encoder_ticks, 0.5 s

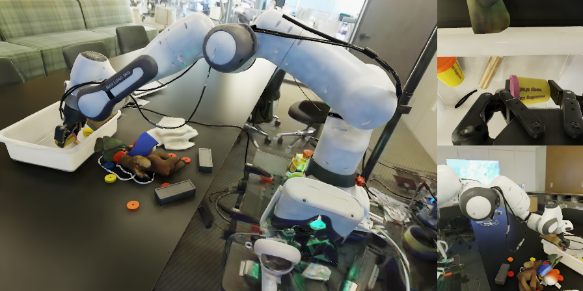R joints -7 70 12 -61 -14 154 -2, 851 25 69, 39 7 -92, -13 99 2, 58. Camera 182 641 604, 17 -83 -52, -95 -28 14
1966,2850,2190,1348,1891,3798,2024,58

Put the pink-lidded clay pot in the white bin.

1984,2938,2187,1458,1887,3792,2014,18
